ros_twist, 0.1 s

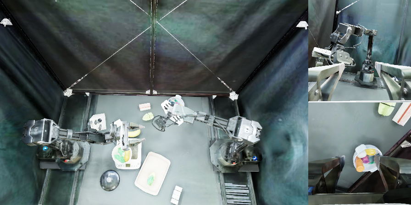R 208 -121 177, 27 1 -96, 74 63 21, 51. L 58 39 281, 10 -96 25, -99 -7 14, 60. Camera -218 4 1217, 43 -2 -90, 1 -100 3

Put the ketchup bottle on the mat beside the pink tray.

right_twist: {linear: {x: 0.060, y: -0.042, z: -0.012}, angular: {x: -0.28, y: 0.03, z: 0.00}}
right_gripper: {position: 0.050}
left_twist: {linear: {x: 0.000, y: 0.000, z: 0.000}, angular: {x: 0.00, y: 0.00, z: 0.00}}
left_gripper: {position: 0.060}
